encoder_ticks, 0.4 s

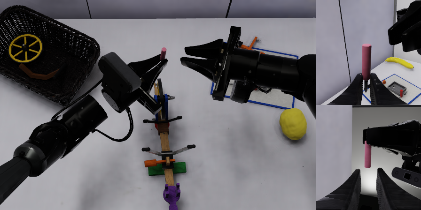R joints 12 103 -76 91 63 67, 400 -42 310, 29 94 -20, -96 28 -6, 17. L joints -25 98 -50 31 -47 -14, 411 15 269, 70 -72 -3, -72 -69 -9, 8. Camera 28 14 931, 40 0 -92, 1 -100 0
2188,3217,1181,3082,2767,2806,17,1764,3160,1480,2405,1518,1886,8

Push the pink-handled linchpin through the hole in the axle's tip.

2218,3245,1154,3095,2747,2814,20,1764,3160,1480,2406,1518,1886,0
